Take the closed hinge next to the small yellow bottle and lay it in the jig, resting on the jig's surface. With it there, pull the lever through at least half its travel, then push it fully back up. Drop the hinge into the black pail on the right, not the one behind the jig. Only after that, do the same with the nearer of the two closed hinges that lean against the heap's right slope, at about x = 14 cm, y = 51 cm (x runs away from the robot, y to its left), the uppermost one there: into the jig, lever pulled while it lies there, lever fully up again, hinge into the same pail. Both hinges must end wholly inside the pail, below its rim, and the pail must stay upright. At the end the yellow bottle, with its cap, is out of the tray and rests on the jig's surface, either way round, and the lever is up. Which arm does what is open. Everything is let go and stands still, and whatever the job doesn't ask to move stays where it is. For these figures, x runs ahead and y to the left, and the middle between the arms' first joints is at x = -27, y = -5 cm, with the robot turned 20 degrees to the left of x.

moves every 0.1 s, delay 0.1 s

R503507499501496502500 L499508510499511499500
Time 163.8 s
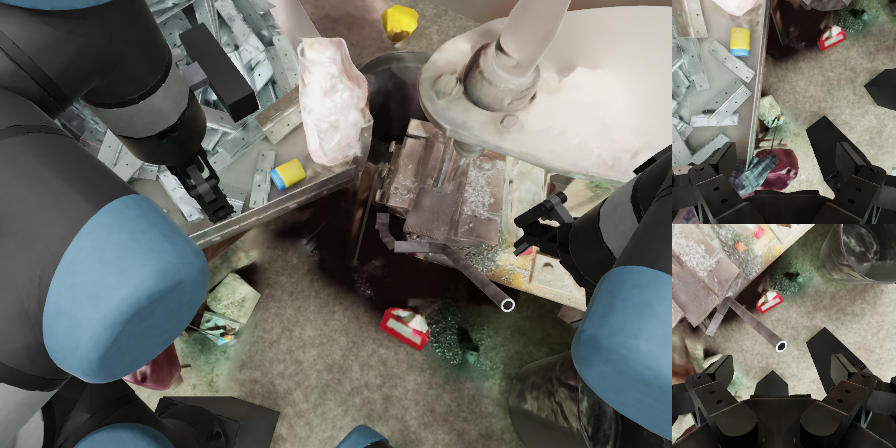C568 R557618279498600499553500415085 L461614308502600502556500417085

R506514499503492505500 L499516519498523497500
R511525497505486509460 L498528533497540495500
R515534496506482512460 L497539544496553493500
R516536495506481512460 L496547553495564492500
R515535495506481512490 L495553558494570491500
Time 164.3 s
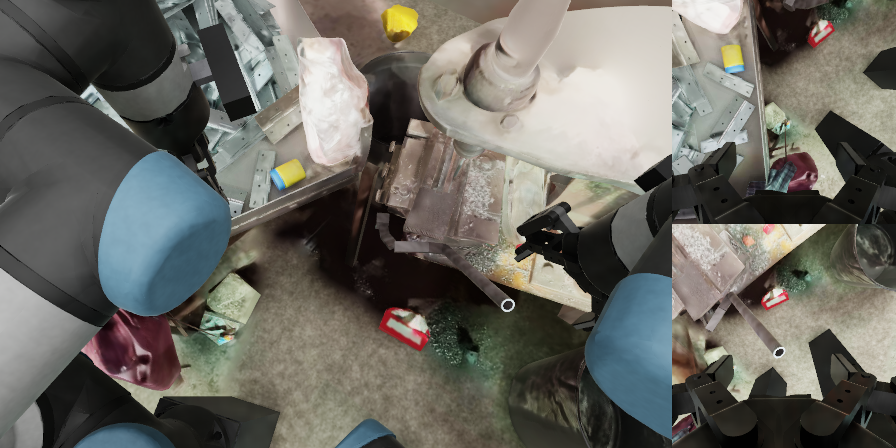C568 R559623279492600502561506421079 L461619315505600499531497405085

R511527496505486509470 L494555561494574490460
R507518497503491506485 L494556564493576490460
R503511498502495504500 L494558566493579489460
R501507499 L494559567493580489490
R500504499 L494560569493582489467
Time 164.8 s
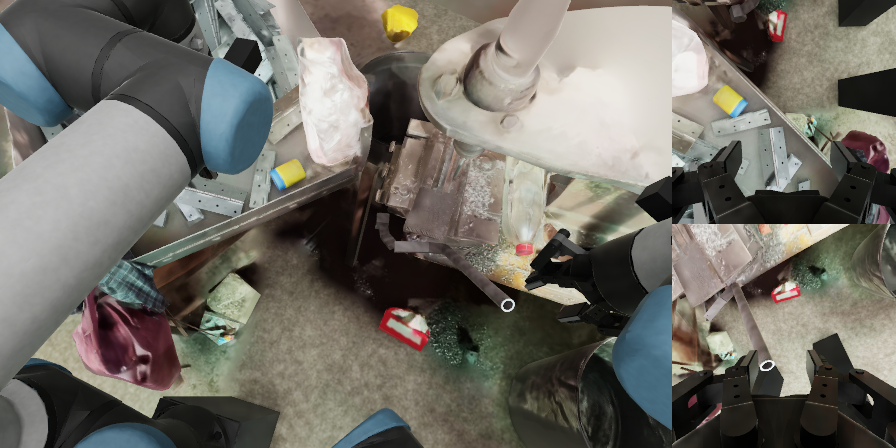C568 R563630278483599505570515430043 L460634332509599487461492408069

R500503499 L493561569493583488481
R499502499 L494564570493583489494
R499502499 L495567570493583489500
L501577562493572490500
L508586554494560492500
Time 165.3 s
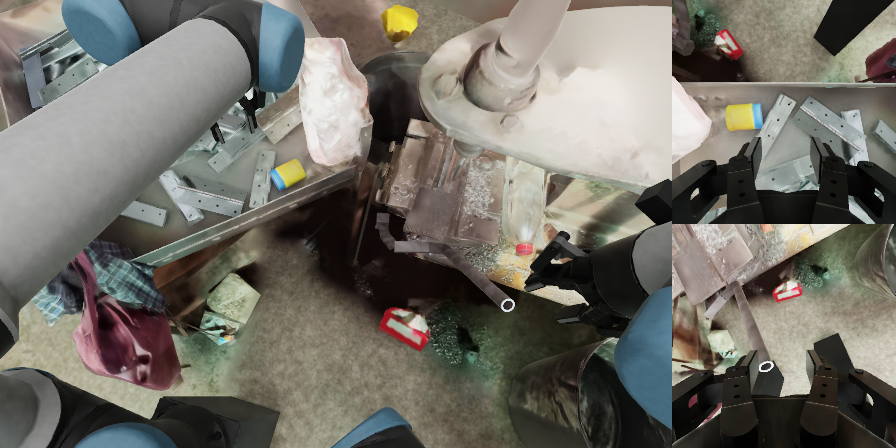C568 R563631278482598505570516431043 L458651351504597476406495465043

L513583539495542495500
L516576526497526497500
L514555515498514498500
L510536507499507499500
L506520503500503500500
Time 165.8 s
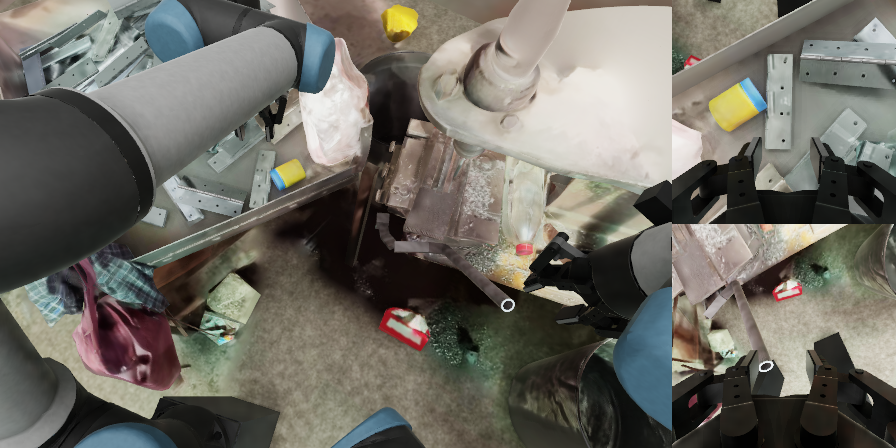C568 R563631278482598505570516431043 L461673363498596471400500507043

L503511501
L501506499
L500504498
L499503498
L499502498
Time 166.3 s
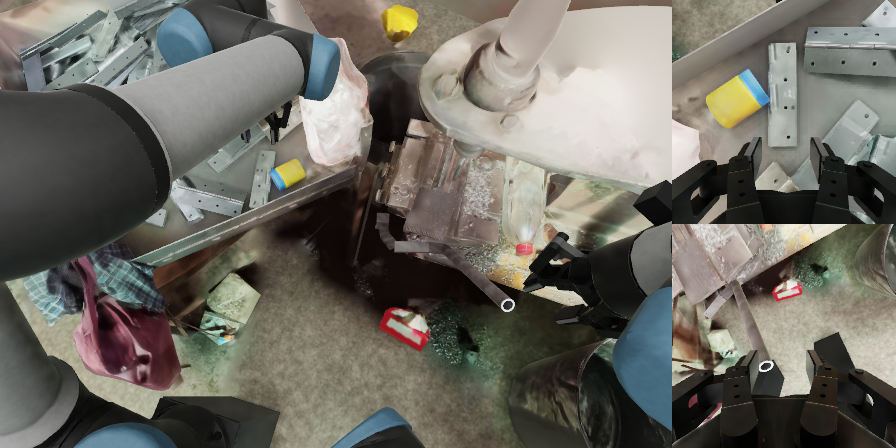C568 R563631278482598505570516430043 L463676364497596472400500509043

L499501498
hold
hold
hold
hold
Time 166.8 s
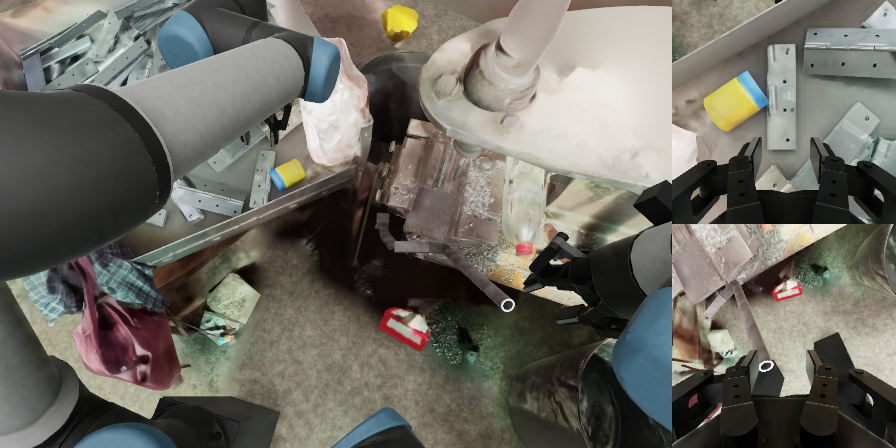C568 R563631278482598505570516430043 L462677364497596471400500509043

hold
L501508496
L501518492
L502526489
L502533486500499499500
L502529487
L501523489
L501516493
